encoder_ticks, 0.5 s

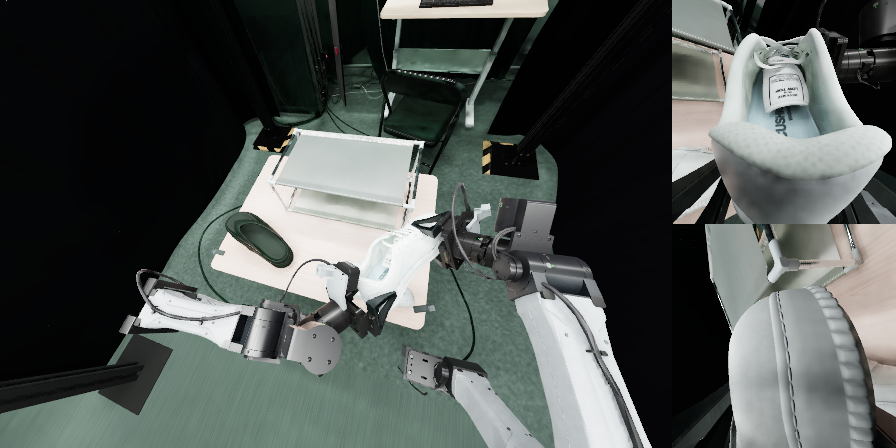R joints 5 72 66 -49 -45 52, 287 -85 249, 34 74 -58, -35 -47 -81, 66. L joints -84 42 42 -28 -42 -56, 136 -2 266, 73 -59 -34, -35 -75 56, 81. Camera 59 3 717, 40 23 -89, 27 -95 -13
2107,2863,2800,1489,1537,2634,66,1090,2524,2527,1733,1569,1415,81

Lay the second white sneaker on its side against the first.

2109,2864,2801,1493,1538,2625,26,1088,2524,2521,1743,1558,1407,98
